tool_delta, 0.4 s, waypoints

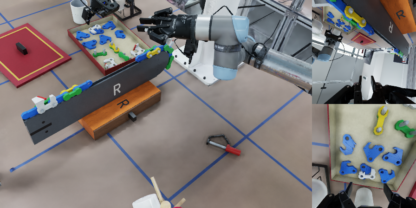R -239 834 1255, -23 95 22, -68 0 -73, 88. L -7 554 821, -95 18 25, -20 25 -95, 30. Camera 904, 5 75 66, 100 -7 0

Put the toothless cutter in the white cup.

R500500548500501500486 L501501500500500500501
